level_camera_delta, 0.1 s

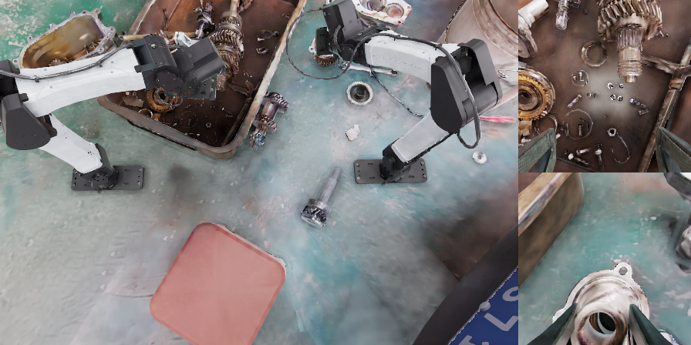R 188 784 619, -9 71 69, 99 1 12, 35. L -163 721 430, 3 89 46, 99 2 -11, 74. Camera 894, -1 96 27, 100 1 0

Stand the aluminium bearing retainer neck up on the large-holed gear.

R506514494497499499489 L500500500500500500501
